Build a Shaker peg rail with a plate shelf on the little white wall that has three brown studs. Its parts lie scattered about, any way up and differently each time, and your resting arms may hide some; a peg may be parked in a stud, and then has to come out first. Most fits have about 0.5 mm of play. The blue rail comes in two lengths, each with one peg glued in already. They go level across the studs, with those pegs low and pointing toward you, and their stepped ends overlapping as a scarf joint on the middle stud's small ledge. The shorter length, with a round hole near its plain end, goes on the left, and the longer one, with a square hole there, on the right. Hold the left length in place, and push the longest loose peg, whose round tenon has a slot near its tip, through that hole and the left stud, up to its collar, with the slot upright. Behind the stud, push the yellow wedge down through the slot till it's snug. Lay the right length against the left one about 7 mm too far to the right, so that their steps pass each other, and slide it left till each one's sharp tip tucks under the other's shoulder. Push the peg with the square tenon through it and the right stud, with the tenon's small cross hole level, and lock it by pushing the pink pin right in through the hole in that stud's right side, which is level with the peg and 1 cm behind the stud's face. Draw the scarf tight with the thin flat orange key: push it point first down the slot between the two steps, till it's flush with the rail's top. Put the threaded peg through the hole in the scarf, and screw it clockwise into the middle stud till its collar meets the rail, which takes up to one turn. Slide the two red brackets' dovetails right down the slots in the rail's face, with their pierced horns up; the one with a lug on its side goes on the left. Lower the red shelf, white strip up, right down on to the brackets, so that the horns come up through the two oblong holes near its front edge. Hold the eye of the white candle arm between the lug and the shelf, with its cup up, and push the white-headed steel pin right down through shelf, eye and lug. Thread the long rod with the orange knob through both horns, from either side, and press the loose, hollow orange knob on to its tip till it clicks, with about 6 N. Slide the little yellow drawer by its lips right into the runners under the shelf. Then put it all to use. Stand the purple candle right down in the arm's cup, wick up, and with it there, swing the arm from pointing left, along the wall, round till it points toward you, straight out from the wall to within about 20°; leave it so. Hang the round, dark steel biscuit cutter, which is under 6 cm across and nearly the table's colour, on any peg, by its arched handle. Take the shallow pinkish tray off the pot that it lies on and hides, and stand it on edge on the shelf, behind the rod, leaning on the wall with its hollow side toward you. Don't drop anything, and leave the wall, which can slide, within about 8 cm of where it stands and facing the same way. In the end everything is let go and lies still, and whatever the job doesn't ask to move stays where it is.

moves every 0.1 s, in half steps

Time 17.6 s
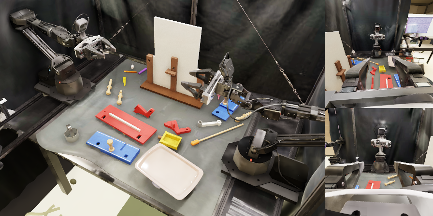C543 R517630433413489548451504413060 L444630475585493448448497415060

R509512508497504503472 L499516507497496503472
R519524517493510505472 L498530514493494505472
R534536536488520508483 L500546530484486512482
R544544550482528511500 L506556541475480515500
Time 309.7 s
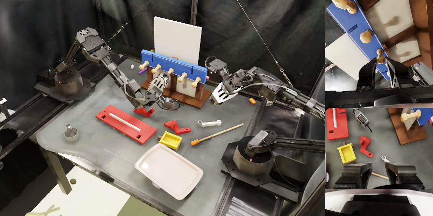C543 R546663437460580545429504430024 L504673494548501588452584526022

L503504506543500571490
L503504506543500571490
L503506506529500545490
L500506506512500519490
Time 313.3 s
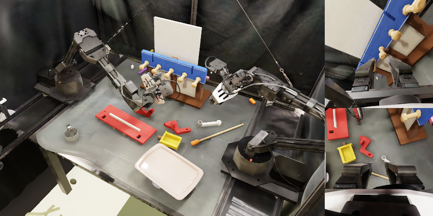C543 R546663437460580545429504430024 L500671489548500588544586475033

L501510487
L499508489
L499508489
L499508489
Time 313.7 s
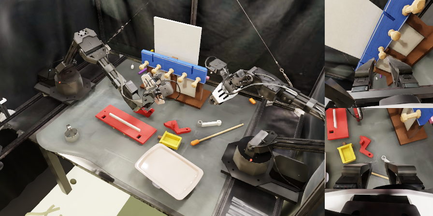C543 R546663437460580545429504430024 L500671489548501588545586475033

L498508490
L500506492
L500502492
L500500492
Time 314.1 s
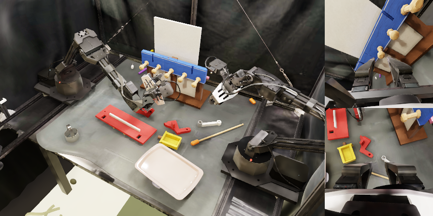C543 R546663437460580545429504430024 L500672489548502588544586474033

L498500493
hold
hold
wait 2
L503500506500500497506
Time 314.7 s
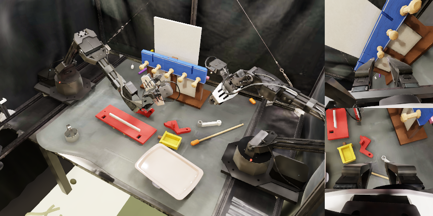C543 R546663437460580545429504430024 L500672488549502587545585473034

L506500511497500494506
L509500517498498493500
L511500521498498493500
L511500523
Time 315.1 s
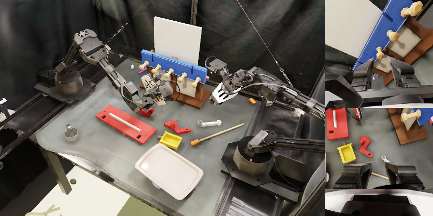C543 R546663437460580545429504430024 L501672489549502587548583471038

L511500526
L508500524
L510500522
L510498522
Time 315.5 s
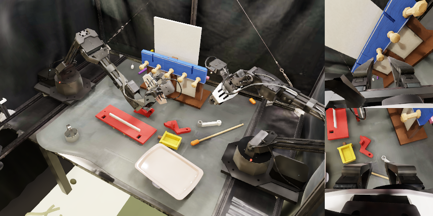C543 R546663437460580545429504430024 L503672491549502587548583471038

L508500524
L507498519
L502500515
L502498515
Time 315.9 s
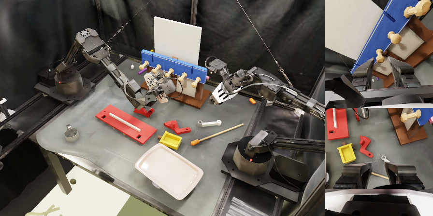C543 R546663437460580545429504430024 L504672492549502587549583471038

L502498515
L501498514
L499498513
L499498513
L499498510
L499498510
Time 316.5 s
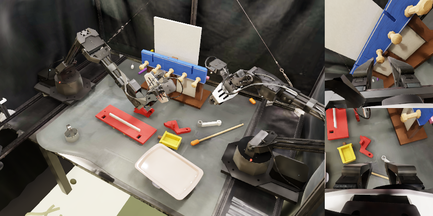C543 R546663437460580545429504430024 L504672493549501587548583472038

L499500507
L499498504
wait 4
L501496499
hold
hold
hold
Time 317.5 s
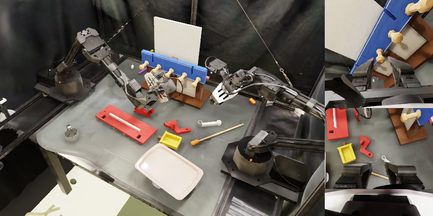C543 R546663437460580545429504430024 L504672494549501587548583472038

L500498500500500500462
L500498500500500500462
L500500500500500500476
L500500500500500500479
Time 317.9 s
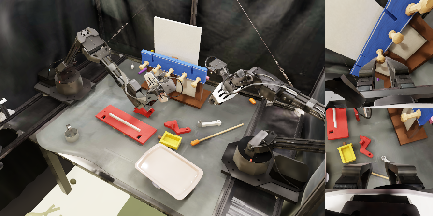C543 R546663437460580545429504430024 L504672494549501587548583472022

L500500500500500500479
L501498499500500500479
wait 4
L500500503
L502500507
L502498504514500526490
L500500506530500554490
L502502507538498569490
L502502507541500572490
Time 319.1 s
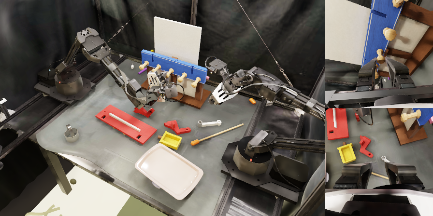C543 R546663437460580545429504430024 L504672494548501588520597487023

L500500500500500500490
L500500500500500500490
hold
L500502500505500510490
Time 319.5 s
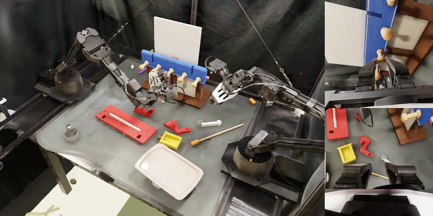C543 R546663437460580545429504430024 L504672494548502587517598489023

L500502500503500506490
hold
hold
L500502500503500506514
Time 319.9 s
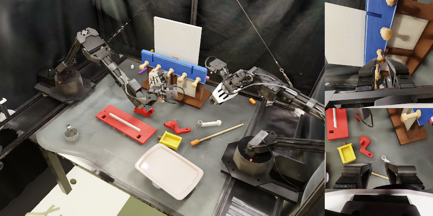C543 R546663437460580545429504430024 L504672494548502587515598490023

L499500501502500504512
L500500500501500501510
hold
L495500493
L492500485
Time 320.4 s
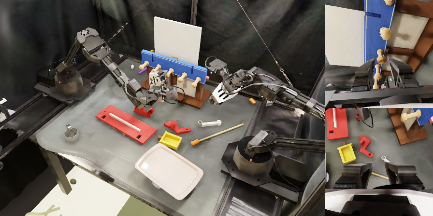C543 R546663437460580545429504430024 L504672494548501588513599491033

L488500478
L487502472
L479502454
L473504443
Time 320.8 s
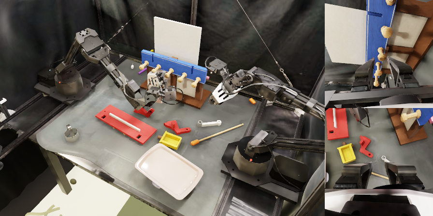C543 R546663437460580545429504430024 L502671491547501588514599491033

L481504434499506510500
L494506432500510521500
L512506430498516541500
L526504426496522558500
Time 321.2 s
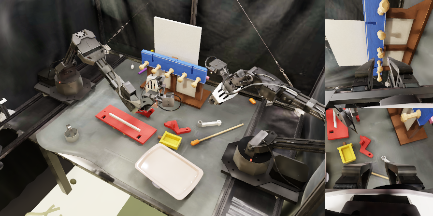C543 R546663437460580545429504430024 L502671481551510585495600492033

L533510427495528574500
L536512430496530582500
L536524436497534584500
L537532441497536584500
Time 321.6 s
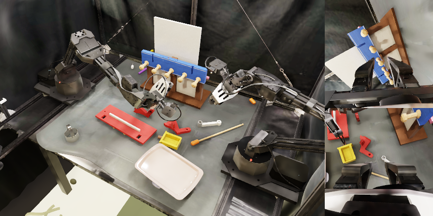C543 R546663437460580545429504430024 L508673470554537576444583499033

L537544444496544582500
L538554446494548581500
L538556443495554574500
L538554437494560570500
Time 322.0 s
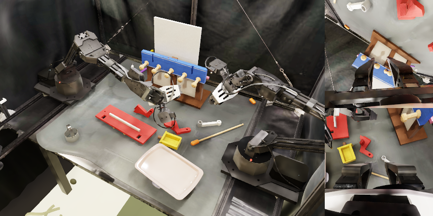C543 R546663437460580545429504430024 L513679461550563560414546522033

L537546429495568563500
L536540425492574557500
L533532422493580550500
L529530423493582547500
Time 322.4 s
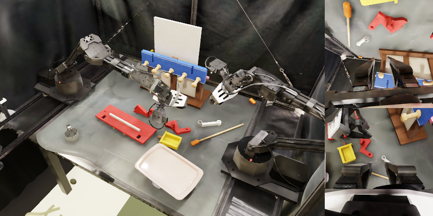C543 R546663437460580545429504430024 L518683450546581536423516562033

L521532432494584543500
L514540440495584541500
L505548459496576537500
L497556470496568537500
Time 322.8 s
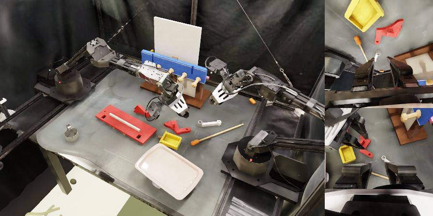C543 R546663437460580545429504430024 L520687443537592515462501593033

L493558481497550530500
L494560489497536524500
L497560489496520513500
L500558492496510507500
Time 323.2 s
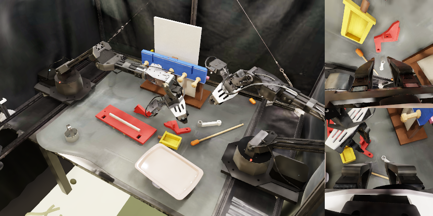C543 R546663437460580545429504430024 L520694443529595508482498598033

L500544492497504506500
L495534493
L495524493
L498516493
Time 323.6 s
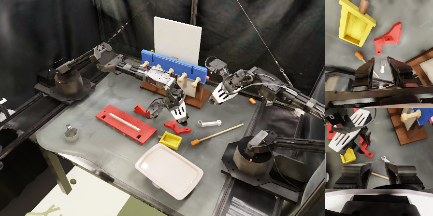C543 R546663437460580545429504430024 L520697443528596508483497598033

L498516493
L495514493
L497510494
L498508496
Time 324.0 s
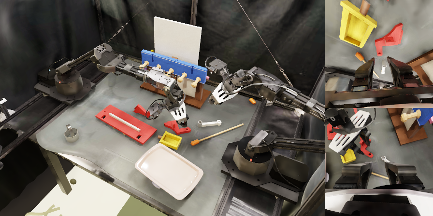C543 R546663437460580545429504430024 L520698442527596507483498599033

L499508499
hold
hold
hold
L501504499499498499506
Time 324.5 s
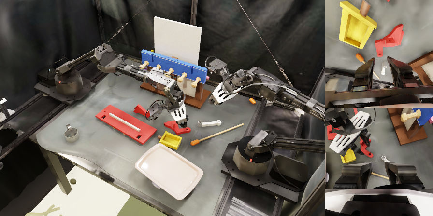C543 R546663437460580545429504430024 L520699442527596507483498599033

L503510500499498499506
L503516500
L501520501500496500500
L500524503
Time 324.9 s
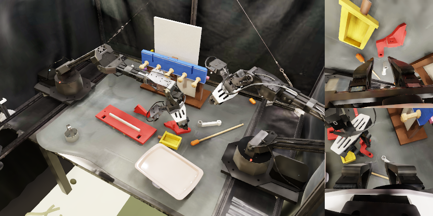C543 R546663437460580545429504430024 L521701441528596506483499599038

L502522504
L502522504
L502522504
L502516504
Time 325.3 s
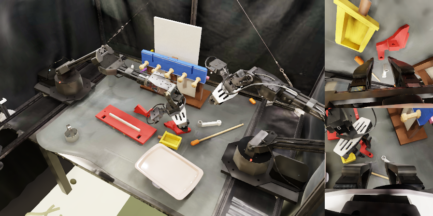C543 R546663437460580545429504430024 L521704441527596506483499599038

L502514504
L502516504
L500518503
L500520506
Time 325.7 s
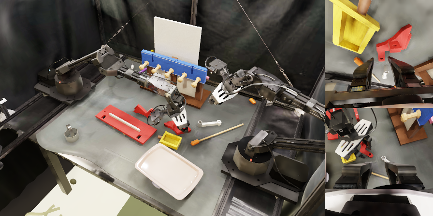C543 R546663437460580545429504430024 L521706441528596506483499599038

L502518504
L502516507
L499514504
L499512504
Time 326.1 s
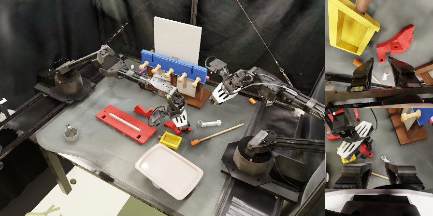C543 R546663437460580545429504430024 L522708441528596506483499599038

L499512504
L499512504
L499510504
L499506504
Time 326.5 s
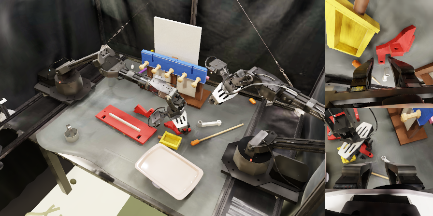C543 R546663437460580545429504430024 L522709441528596506483499599038

L499502504
L499502504
hold
hold
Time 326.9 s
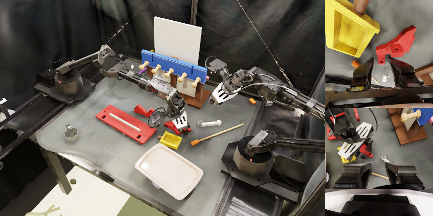C543 R546663437460580545429504430024 L522709442527596506482499598038

hold
hold
L500498500500498500461
L500496500500498500461
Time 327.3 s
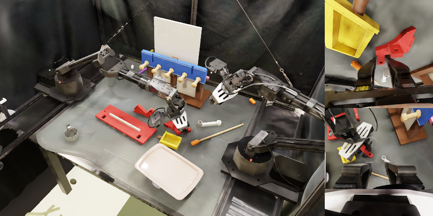C543 R546663437460580545429504430024 L522710442527596507481499598023

L500498500500500500475
L501498499500500500481
L501496499500500500481
L501498499500500500481
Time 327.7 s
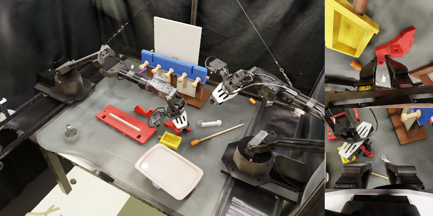C543 R546663437460580545429504430024 L522709442527596507481498598020

hold
hold
hold
hold
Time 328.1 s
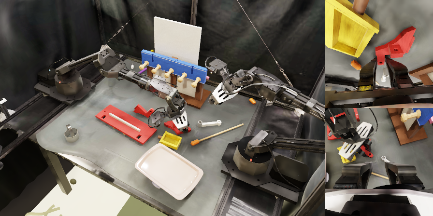C543 R546663437460580545429504430024 L522709442527596507481498598020

hold
L499484499
L500466500
L499454499500498500490
L499446499497498500490
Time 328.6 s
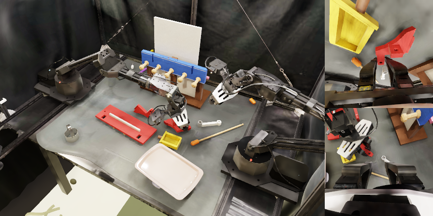C543 R546663437460580545429504430024 L522706442526596507480498598020

L489452506490488505490
L482456514483480507490
L473442527477466511490
L462434533471456514490
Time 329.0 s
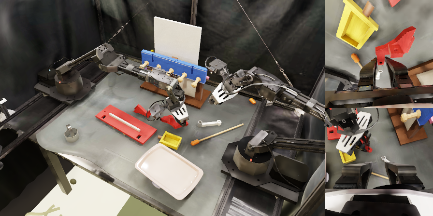C543 R546663437460580545429504430024 L518701445519598502466505594020

L449428535466446520490
L439426534460440523490
L429430528459436528490
L426430525459432530490
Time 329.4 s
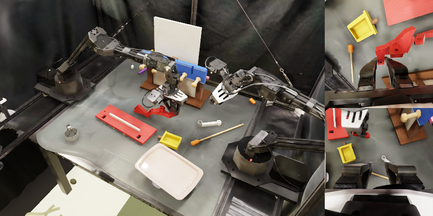C543 R546663437460580545429504430024 L508690451506599485432515572020

L422434518458430535490
L420438514458430538490
L421442513460430542490
L423442508460430545490
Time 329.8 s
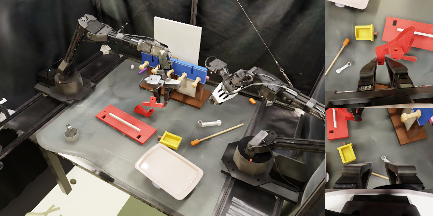C543 R546663437460580545429504430024 L496681454495593463406507532020

L424444504461430549490
L426442501460430550490
L431444499460432553490
L435442498460432556490
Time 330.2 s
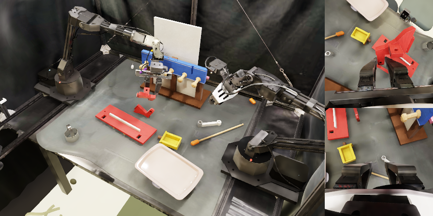C543 R546663437460580545429504430024 L486672456489579440403479490020

L440440497459434557490
L445438499459434557490
L448438501458436562490
L455438502458438562490
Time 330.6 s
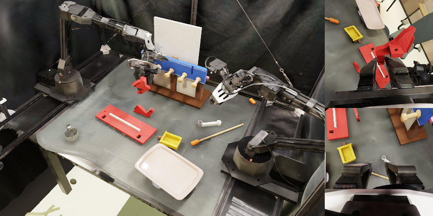C543 R546663437460580545429504430024 L477663457492560420428441463020

L461436505455440565490
L465436509455440565490
L468436514451442566490
L474438520450444565490
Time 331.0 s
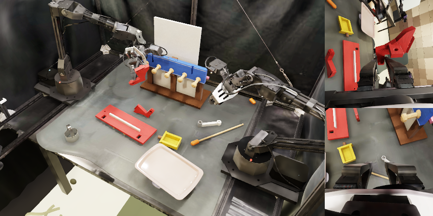C543 R546663437460580545429504430024 L471652460505536407473411464020

L480440525447446565490
L486444530445448567490
L492448539443450567490
L495454544440452567490
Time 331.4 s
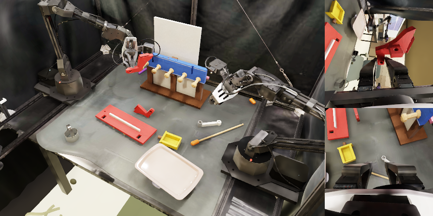C543 R546663437460580545429504430024 L468643466525512404520402493020

L503460554437452564490
L505464561434454562490
L511472569434458559490
L517478574434460556490
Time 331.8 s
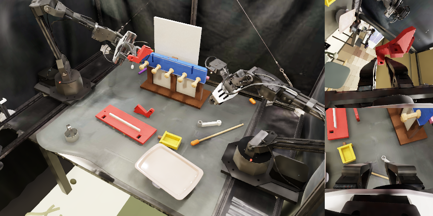C543 R546663437460580545429504430024 L468637476549491414550421537020

L521486581432462552490
L522490587429462549490
L526502591432466546490
L529508593434468540490
